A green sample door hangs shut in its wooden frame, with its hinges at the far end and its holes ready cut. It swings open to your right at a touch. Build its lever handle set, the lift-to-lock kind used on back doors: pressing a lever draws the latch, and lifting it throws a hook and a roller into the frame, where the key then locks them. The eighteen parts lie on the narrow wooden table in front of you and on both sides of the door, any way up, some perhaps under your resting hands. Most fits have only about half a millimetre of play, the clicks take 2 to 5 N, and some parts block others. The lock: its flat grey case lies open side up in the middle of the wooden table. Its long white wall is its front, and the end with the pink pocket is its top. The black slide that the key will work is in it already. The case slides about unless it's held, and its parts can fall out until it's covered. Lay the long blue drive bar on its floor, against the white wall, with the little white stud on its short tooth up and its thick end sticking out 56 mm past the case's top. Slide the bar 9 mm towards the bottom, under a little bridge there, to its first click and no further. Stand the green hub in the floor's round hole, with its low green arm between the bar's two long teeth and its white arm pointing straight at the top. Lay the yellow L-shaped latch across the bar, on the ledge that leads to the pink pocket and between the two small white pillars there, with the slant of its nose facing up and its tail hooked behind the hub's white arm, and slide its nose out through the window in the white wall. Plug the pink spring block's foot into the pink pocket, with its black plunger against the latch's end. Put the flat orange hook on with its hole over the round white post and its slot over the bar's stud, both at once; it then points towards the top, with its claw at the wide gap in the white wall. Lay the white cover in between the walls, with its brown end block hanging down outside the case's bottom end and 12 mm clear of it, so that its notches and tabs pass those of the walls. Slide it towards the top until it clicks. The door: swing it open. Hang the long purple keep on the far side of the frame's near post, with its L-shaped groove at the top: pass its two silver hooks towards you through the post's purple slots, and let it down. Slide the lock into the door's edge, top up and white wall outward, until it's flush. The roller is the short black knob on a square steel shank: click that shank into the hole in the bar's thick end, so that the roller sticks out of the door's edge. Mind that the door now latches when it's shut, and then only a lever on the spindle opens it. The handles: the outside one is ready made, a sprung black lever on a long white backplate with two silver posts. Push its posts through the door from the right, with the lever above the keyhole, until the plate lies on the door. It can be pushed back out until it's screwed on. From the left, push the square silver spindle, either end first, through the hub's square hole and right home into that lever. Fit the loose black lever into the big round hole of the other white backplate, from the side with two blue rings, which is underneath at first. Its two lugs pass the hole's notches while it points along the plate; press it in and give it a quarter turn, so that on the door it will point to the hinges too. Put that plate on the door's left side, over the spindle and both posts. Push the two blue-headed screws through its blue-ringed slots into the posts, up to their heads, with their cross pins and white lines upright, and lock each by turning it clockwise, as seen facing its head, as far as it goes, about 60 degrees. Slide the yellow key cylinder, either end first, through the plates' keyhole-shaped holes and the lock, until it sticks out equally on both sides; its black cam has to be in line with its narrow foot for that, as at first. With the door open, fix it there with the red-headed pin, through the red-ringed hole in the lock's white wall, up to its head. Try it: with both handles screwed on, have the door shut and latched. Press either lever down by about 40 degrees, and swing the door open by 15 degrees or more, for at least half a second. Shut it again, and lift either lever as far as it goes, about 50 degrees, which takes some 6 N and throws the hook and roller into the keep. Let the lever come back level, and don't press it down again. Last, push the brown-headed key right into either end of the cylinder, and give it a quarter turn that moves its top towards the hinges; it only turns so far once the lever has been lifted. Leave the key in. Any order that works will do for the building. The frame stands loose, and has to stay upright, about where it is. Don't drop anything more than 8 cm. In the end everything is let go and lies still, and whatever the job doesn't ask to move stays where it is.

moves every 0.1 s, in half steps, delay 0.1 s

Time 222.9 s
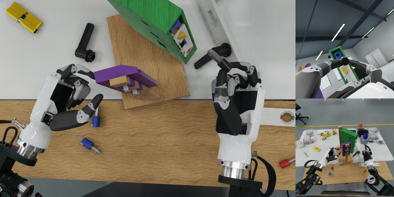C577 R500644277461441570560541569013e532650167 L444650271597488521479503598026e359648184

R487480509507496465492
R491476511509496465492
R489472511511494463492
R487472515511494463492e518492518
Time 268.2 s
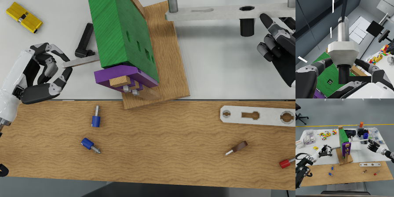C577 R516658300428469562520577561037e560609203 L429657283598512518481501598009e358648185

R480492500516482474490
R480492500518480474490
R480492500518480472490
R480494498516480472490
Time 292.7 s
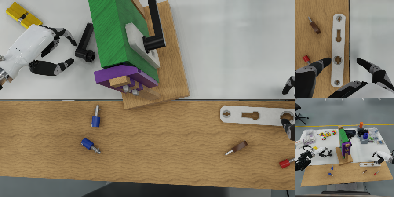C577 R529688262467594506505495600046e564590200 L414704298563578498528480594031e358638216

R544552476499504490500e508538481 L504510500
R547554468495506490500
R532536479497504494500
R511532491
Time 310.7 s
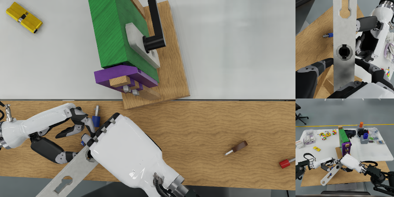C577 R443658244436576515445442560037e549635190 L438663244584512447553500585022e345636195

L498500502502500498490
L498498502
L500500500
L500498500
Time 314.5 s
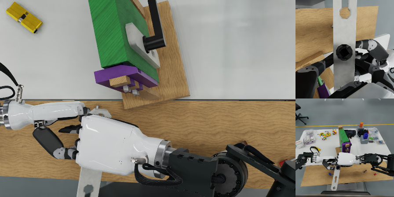C577 R441657243450586507414450501037e549619210 L439661243565511425573518566022e348631212

R496496504515476489490e486460539 L500496504492512505490
R496496504515474489490e484454542 L503498506494512505490e506472542
R497494508519474488490 L503496508494510505490e506466546
R495494507517476488490 L499496506495512507490
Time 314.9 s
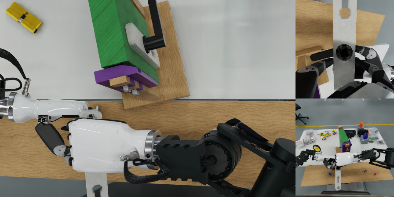C577 R440657243455589508412458480037e546612217 L440661243558509419578525558022e350629218

R494496505515476489490 L498496504494512505490
R496498504509486493490e484462526 L500498504498506502490
R498498504504496498490e493470515 L500498504e501488512
R501494506 L502494504e499488508
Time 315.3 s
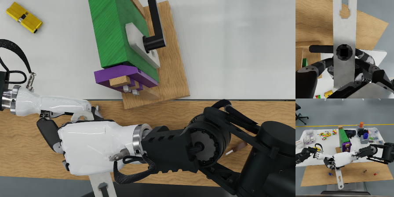C577 R440657243459591509413464468037e543608221 L439662243553508416580528553022e352626223

R501496506 L500496504
R500498504
hold
hold
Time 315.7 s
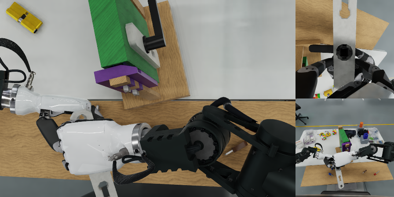C577 R440657243459591509413464467037e542607222 L440661244553509416580528553022e352625223

hold
L500498500500500500522
L500500500500500500522
L500500500500500500511
L500504500500500502505
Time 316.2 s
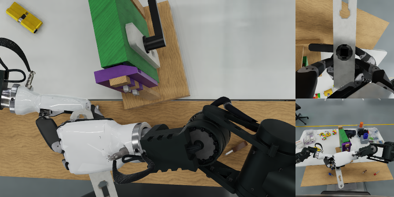C577 R440656244459591510413464467037e542607222 L440660244553508416580527553032e351625224

L500504500
hold
hold
hold
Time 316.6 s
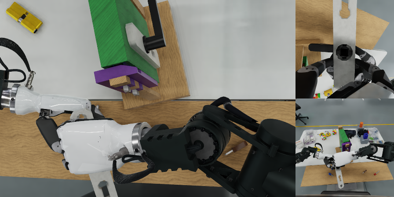C577 R440656244459591510413464467037e542606222 L440661244553509416580528553032e352625224

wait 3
L498500502
L496500504
L493498511
Re495472511 L489498515e502478520
Re495468512 L480494526492496499500e504474524
R499490508 L469490537486494497500
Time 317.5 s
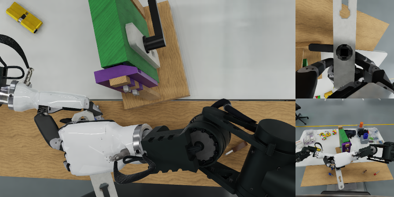C577 R440656244459591510413464467037e543604222 L438660247554506416580529553033e352623225

R499472494505500514490 L478490520480490496521
R501448484509498527490 L489490495473486494521
R503456486506498522490 L491496487480490498511
R503458488506500522490e519484488 L491498487482490498505
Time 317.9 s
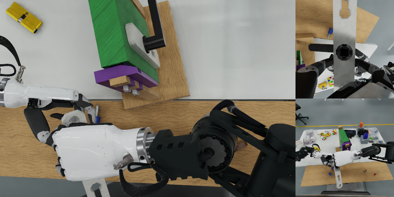C577 R440648242448584514418455464037e546604220 L434658249560491421577535554050e351622225

R499440484509498529490e523490484 L495492484475488494500e481490490
R501454488506498522490 L493498485480492496500e486486495
R501458488504498522490 L493498485480492498500
R499440484509498529490 L495490486475486494500
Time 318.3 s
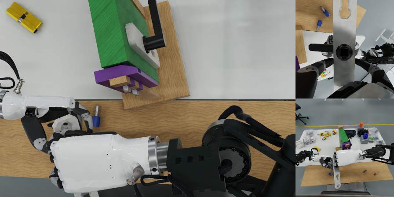C577 R439637240433572519428444459037e550604217 L434656247566476428574540554050e348621223

R501454486506498524490 L492498483482492498500
R501486490499498510490e507520487 L492496483480492496500
R500498496e501522490 L492490483471486493500
R499508492492500501490 L492494477467484495500
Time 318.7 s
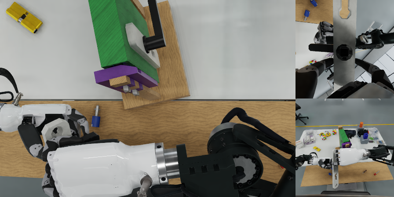C577 R439631239427565521434440455037e551607214 L432654244570461440571546553050e344620219

R497502494 L492494475467486495500e481482486
R497498494 L492492475467486493500e483482488
R497498494 L492490477467484493500
R498496496e500510496 L492490479467484493500
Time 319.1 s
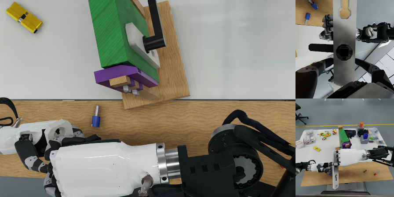C577 R439632239427565520434439457037e551608214 L431652240573445460568555549050e340617215

Re500512496 L492492477467486493500
R497506494 L492490477467486493500
L492490475467486493500
L502488480478490496500
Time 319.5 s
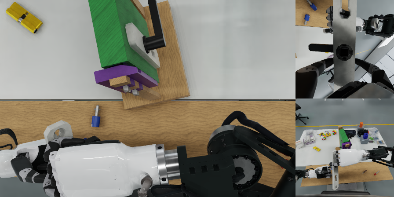C577 R439632238426565519434438457037e551609213 L429650236573434483566562542050e337616211

L509486487490494499500
L509486493494498499500
L508490495
L508492495498498500500
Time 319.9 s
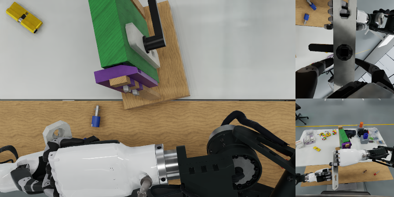C577 R439632238426565519434438457037e551609213 L431648234573432489566564540050e336614210

L506492497496498500500
L506490497
L506492497498498498500
L506492497
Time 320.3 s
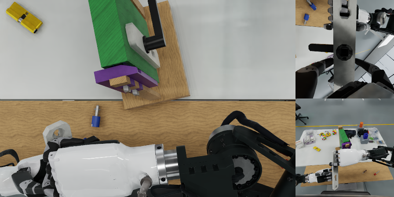C577 R439632238426565519434438457037e551609213 L432646233573432491565565539050e336614210

L502496498
hold
hold
hold
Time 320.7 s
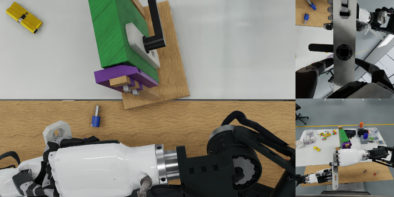C577 R439632238426565519434438457037e551609213 L433646233572432491566564539050e336614210

L508492499
L518484496
L522478496498500498500
L522478496
L514486497500500498483
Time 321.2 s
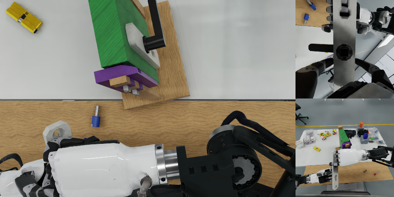C577 R439632238426565519434438457037e551609213 L437642232572431493566565539050e336613210

L504494498502500498483
L500498500502500500460
L500500500500500500465
L500500502500500500468
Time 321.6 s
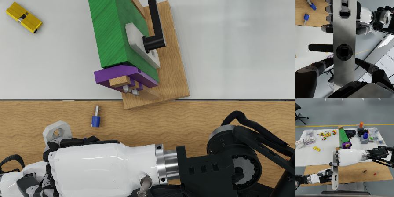C577 R439632238426565519434438457037e551609213 L437642232572431492566564539038e336613210

L500500502500500500468
L500500500500500500468
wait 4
R502500500500500500524
R502500500500500500524
R500500500500500500519
R500500502500500500506
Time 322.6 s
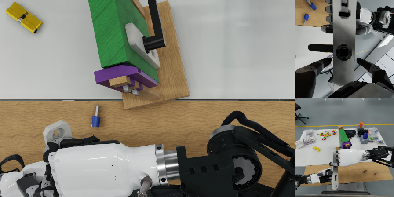C577 R439632238426565519434438457048e551609213 L437642232572431492566564539038e336613210

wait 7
R502498500
R504496498
R510492497
R514488495
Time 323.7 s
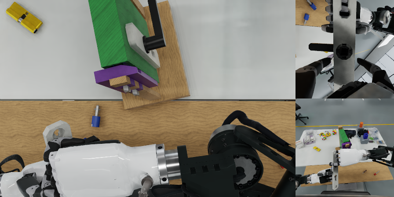C577 R440631238426565519435438457048e553608212 L437642232572431492566564539038e336613210

R533476491496502500500
R553464485492504501500
R541478492496504498500
R532496497484510499460 L498512524511488505490
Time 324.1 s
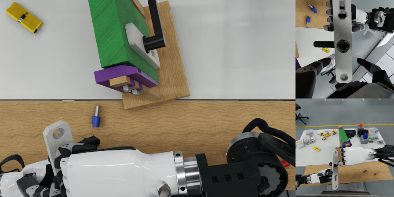C577 R447625236426565518434436460048e558605208 L437642232572431492566564539038e336614210

R532502495468514503460e523508462 L498524548521478510490
R536512495464516503474e524512458 L497528556525474512490
R533518491462516503491 L497526555525474510490
R532516493464516503500 L497528555525474510490
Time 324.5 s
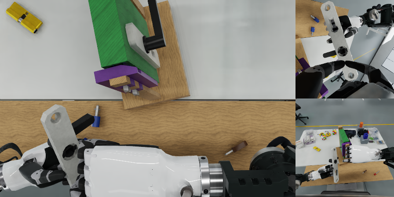C577 R453625235425565510434427484000e562605201 L436646243578438494552560561038e337617209

R532514495464516503500 L497528555525474512490
R532516495462516503500 L497528555525474512490e510540477
R532516495464516503500 L497528555525474510490e513548471
R532516497464516503500 L493530557525472510490
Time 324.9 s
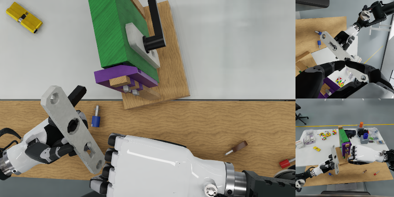C577 R459627235423564502436424511000e565603194 L435652254583445498534550580038e340624208

R532518501462516503500 L495528557525472510490
R533522505464516503500 L497528556525472512490
R533522507464516503500 L497528555525474512490e534552475
R532526515462516503500 L497528555525474510490e539558470
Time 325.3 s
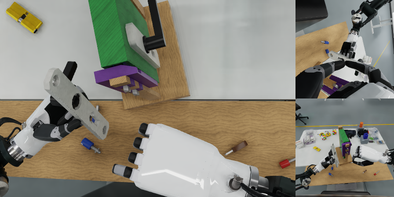C577 R465630237420560494442428538000e567602189 L435657265588452504515534593038e345632206

R532530521464516503500e504508482 L493532559523470510490
R533532527464514503500 L495530557525472510490
R533536529462514505500 L497526556525474510490
R530538541464516505500 L501526558525474512490e572556477
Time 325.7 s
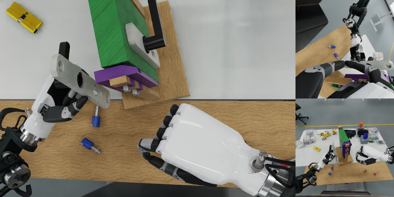C577 R472635243417555488450439562000e568603187 L433662276589457513493517598038e355643202

R528542548464516503500 L501528558523474510490
R517528529480508502500 L495522539511482505490
R515526531482506502500 L512510521504490500490
R520534544474510504500 L532502515504496500490e544518498
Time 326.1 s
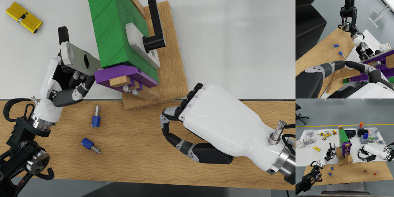C577 R476642251415550484457451576000e567606189 L435666284589460519481505598038e368651199

R518532543478510502500 L531500513
R516532541478508502500 L513500509
R521536550474510504500e484532518 L504500504
R518532545478510504500e483532516
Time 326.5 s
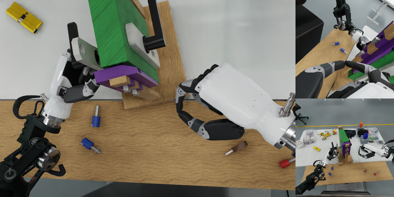C577 R481648262413545483465464586000e564609193 L439666285589459520480504598038e373652199

R516538541474510504500
R516540549472510505500 Le509506489
R514534547478508502500 Le509506487
R508532547478508502500
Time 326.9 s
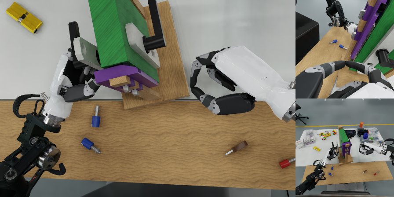C577 R485656271410540482472480594000e560614198 L439666286589459520480504598038e374653199

R507536554476510504500
R503536550478508504500e463532532
R482534548482506502500e455534536
R464536547484506503500
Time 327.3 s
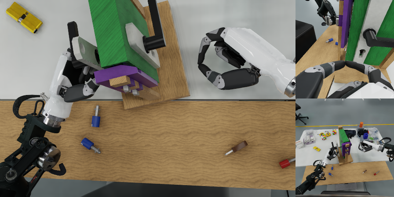C577 R487663282408536483480494598000e553619205 L439666286589459520480504598038e374653199

R454532548486504503500
R443522537492502503500
R436512524
R443508513 Le507504489
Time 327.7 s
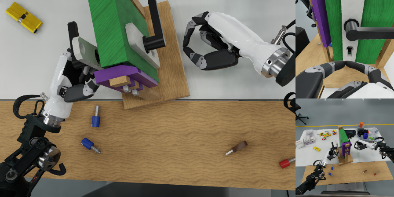C577 R477668290407533483482499598000e544623212 L439666286589459520480504598038e374653198

R467506507 Le507504489
R472500501
R474498498
R471496495
